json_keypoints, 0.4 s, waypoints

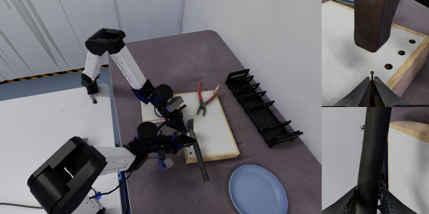R 378 -151 127, 98 -10 -18, -17 11 -98, 21. L 382 -72 58, 49 -79 -37, -85 -52 0, 4. Camera 209 -374 719, 13 55 -82, 97 -23 0
{"right": {"points": [261.1, -139.8, 148.7, 382.1, -153.5, 147.0, 374.9, -148.9, 106.5]}, "left": {"points": [323.5, 22.7, 102.9, 371.4, -78.6, 58.3, 392.1, -65.9, 58.2]}}

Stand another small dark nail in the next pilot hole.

{"right": {"points": [260.2, -134.5, 149.7, 379.1, -146.8, 135.5, 375.3, -144.9, 116.0]}, "left": {"points": [313.6, 43.2, 115.6, 358.2, -60.1, 70.9, 385.5, -43.3, 70.8]}}
